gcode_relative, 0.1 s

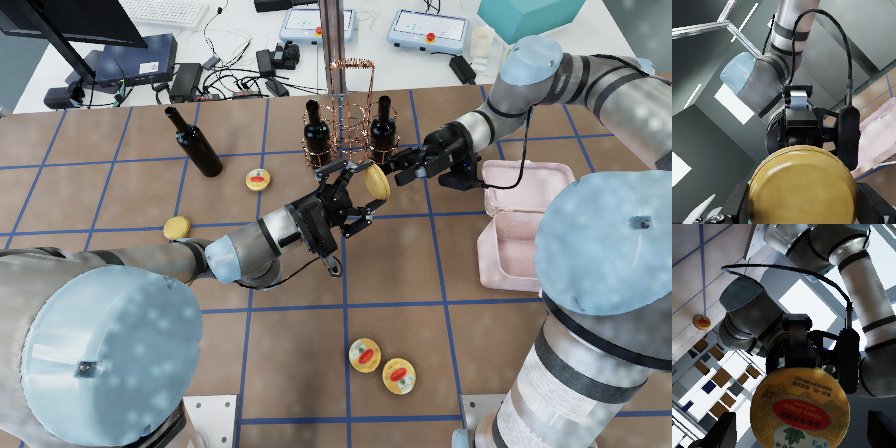R 500 -85 287, -47 88 0, -62 -33 71, 88. L 493 -70 288, 48 -88 0, -62 -34 -71, 72. Camera 183 -16 789, 41 4 -91, -2 -100 -5

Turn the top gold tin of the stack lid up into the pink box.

T1 G91 G1 X-0.7 Y1.2 Z0.0
T2 G91 G1 X0.0 Y0.0 Z0.0 A0.0 B0.0 C0.0 S31.9
